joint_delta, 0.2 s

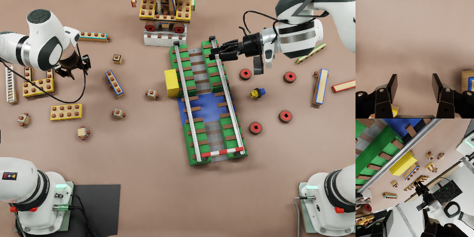R joints 9 13 17 -129 95 125 76, 466 -100 220, 0 93 -37, -81 21 54, 50. L joints -2 10 -8 -142 6 152 -38, 471 447 64, 1 1 -100, 39 -92 -1, 55. Camera -93 19 1035, 35 1 -94, 0 -100 -1

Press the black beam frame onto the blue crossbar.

R500500500500500500500501 L536480505489472490595501
